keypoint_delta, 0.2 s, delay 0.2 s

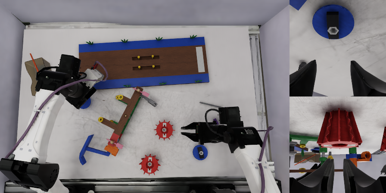R 170 738 -40, -50 86 1, -3 0 -100, 14. L -269 749 86, 0 100 1, 76 1 -65, 41. Camera 841, 1 99 13, 100 -1 0

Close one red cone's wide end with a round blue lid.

R481533504501499503500501512 L500541504499499507505499501
